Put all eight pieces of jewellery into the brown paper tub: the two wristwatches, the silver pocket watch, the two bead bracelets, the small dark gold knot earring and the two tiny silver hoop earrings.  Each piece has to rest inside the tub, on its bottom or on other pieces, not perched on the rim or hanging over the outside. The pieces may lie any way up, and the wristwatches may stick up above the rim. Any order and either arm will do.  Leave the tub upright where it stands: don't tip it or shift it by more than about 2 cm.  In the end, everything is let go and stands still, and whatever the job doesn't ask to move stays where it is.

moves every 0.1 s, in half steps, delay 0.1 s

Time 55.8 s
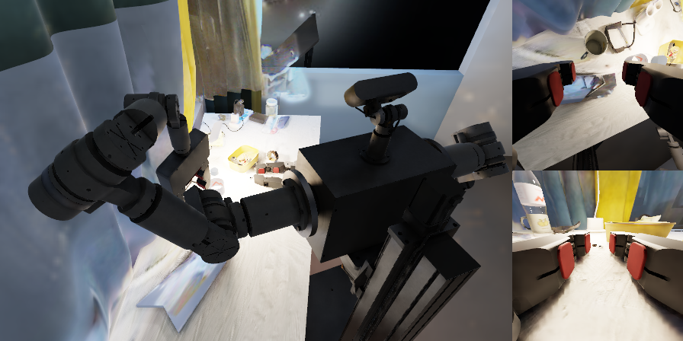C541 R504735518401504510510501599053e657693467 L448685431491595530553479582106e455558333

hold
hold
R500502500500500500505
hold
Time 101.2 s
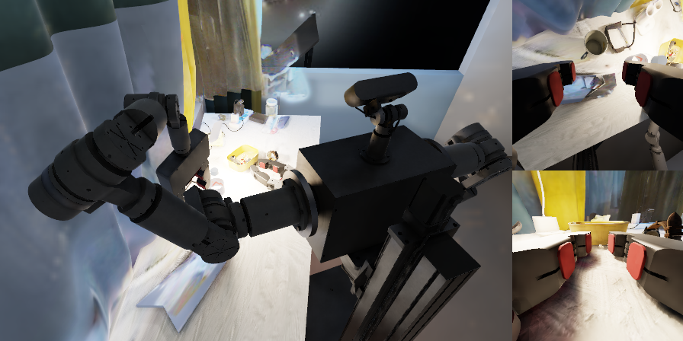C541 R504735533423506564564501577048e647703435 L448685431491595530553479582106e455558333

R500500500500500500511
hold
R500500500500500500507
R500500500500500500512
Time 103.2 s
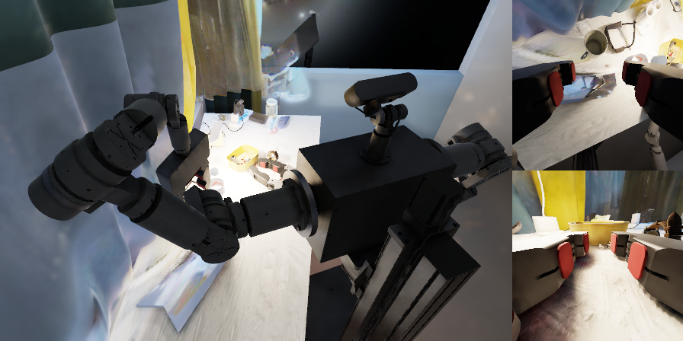C541 R504735533423506564564501577048e647703435 L448685431491595530553479582106e455558333

R500500500500500500514
hold
hold
R500500500500500500519
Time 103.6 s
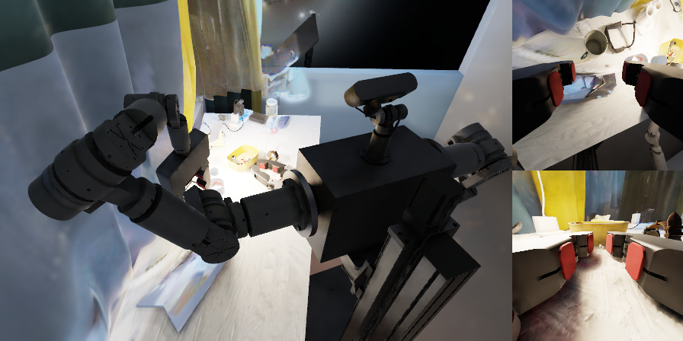C541 R504735533423506564564501577050e647703435 L448685431491595530553479582106e455558333

hold
R500500500500500500505
R500500500500500500517
hold
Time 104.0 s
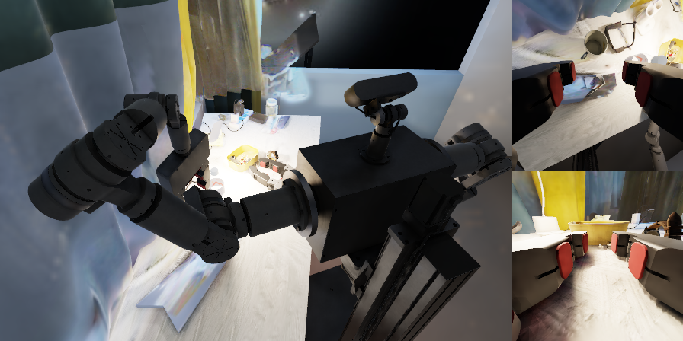C541 R504735533423506564564501577057e647703435 L448685431491595530553479582106e455558333

R500500500500500500507
R500500500500500500516
hold
R500500500500500500507
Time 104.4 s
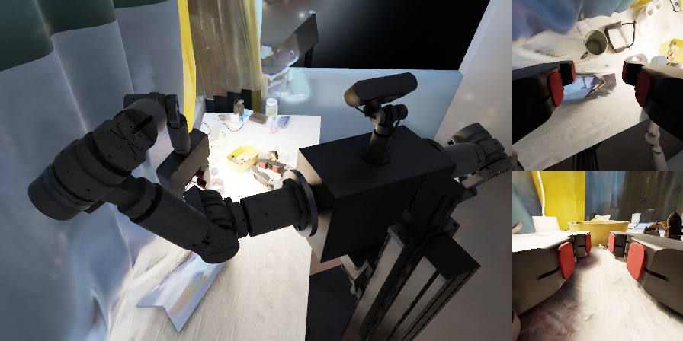C541 R504735533423506564564501577047e647703435 L448685431491595530553479582106e455558333

R500500500500500500514
hold
R500500500500500500508
R500500500500500500511
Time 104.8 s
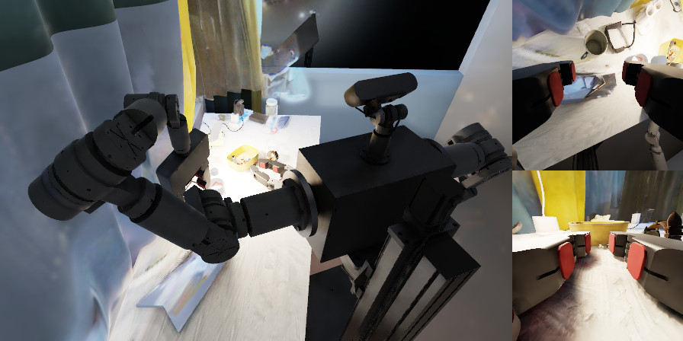C541 R504735533423506564564501577061e647703435 L448685431491595530553479582106e455558333

hold
R500500500500500500511
R500500500500500500507
hold
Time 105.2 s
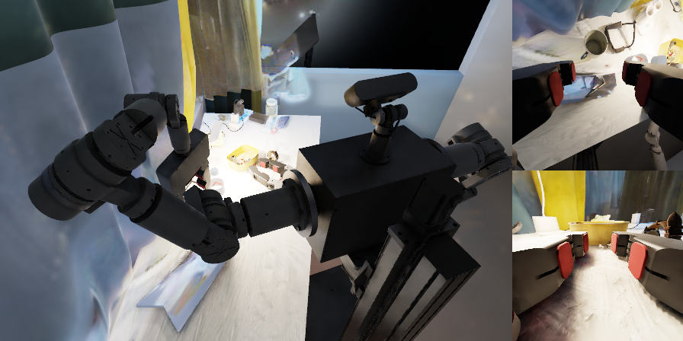C541 R504735533423506564564501577052e647703435 L448685431491595530553479582106e455558333

R500500500500500500512
R500500500500500500508
hold
R500500500500500500512
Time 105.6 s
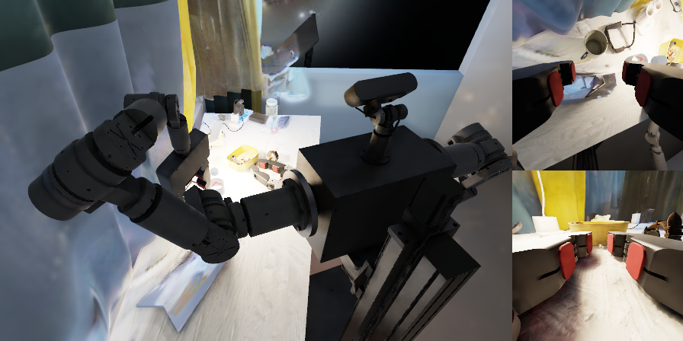C541 R504735533423506564564501577049e647703435 L448685431491595530553479582106e455558333

R500500500500500500506
hold
R500500500500500500512
R500500500500500500508
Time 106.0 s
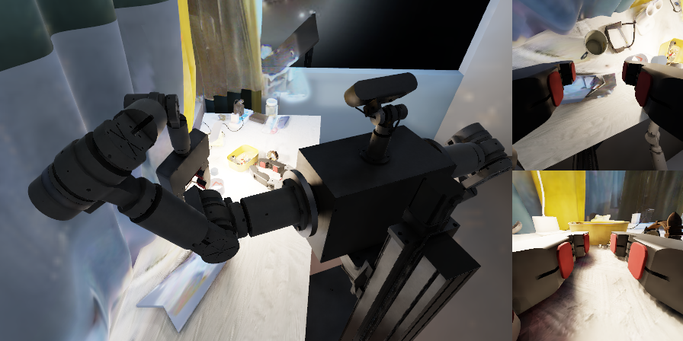C541 R504735533423506564564501577061e647703435 L448685431491595530553479582106e455558333

hold
R500500500500500500512
R500500500500500500508
hold
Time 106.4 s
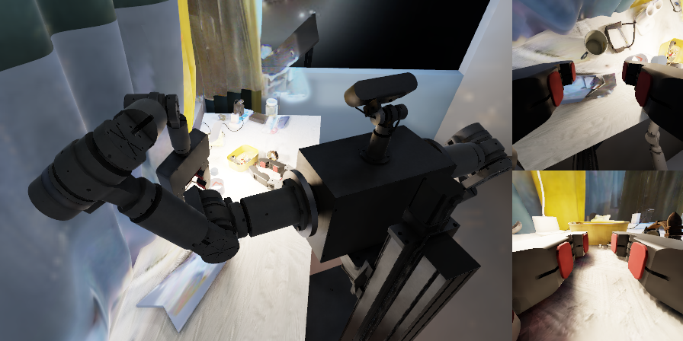C541 R504735533423506564564501577049e647703435 L448685431491595530553479582106e455558333

R500500500500500500515
hold
hold
R500500500500500500515
